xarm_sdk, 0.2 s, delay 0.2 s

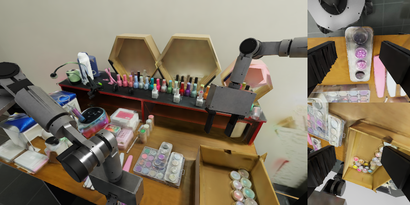R 519 -237 201, -25 20 -95, 0 -98 -21, 72. L 343 104 49, 1 1 -100, 37 93 1, 67. Base. Camera 120 2 580, 84 0 -54, -1 -100 0
right.set_servo_cartesian([519.5, -236.9, 201.4, -167.7, 14.4, 2.8])
right.set_gripper_position(850)
left.set_servo_cartesian([342.9, 104.0, 49.0, 179.4, 0.5, 158.5])
left.set_gripper_position(786)
base.move(0.0, 0.0, 0.0)

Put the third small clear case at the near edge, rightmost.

right.set_servo_cartesian([519.5, -236.9, 201.4, -167.8, 14.3, 2.8])
right.set_gripper_position(849)
left.set_servo_cartesian([348.5, 91.6, 64.5, 180.0, 0.6, 158.7])
left.set_gripper_position(818)
